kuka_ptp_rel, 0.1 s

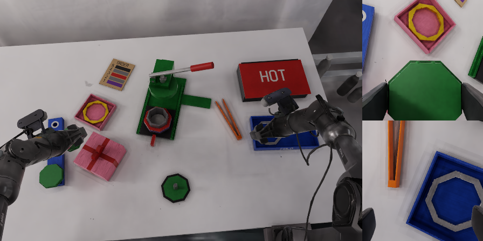R joints -6 92 -49 28 44 -52, 311 -274 84, 27 28 -92, 37 -91 -17, 91. L joints 7 73 -41 -33 36 13, 303 279 141, 52 -19 -83, 21 -92 34, 68. Camera -3 0 860, 42 -3 -91, -7 -100 0

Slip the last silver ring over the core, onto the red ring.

R: PTP_REL {A1 0.13, A2 0.99, A3 -0.55, A4 -1.27, A5 -0.16, A6 -1.35}
R: GRIP(92.3)
L: PTP_REL {A1 0.95, A2 1.25, A3 -0.28, A4 1.46, A5 -0.83, A6 1.54}
L: GRIP(56.0)
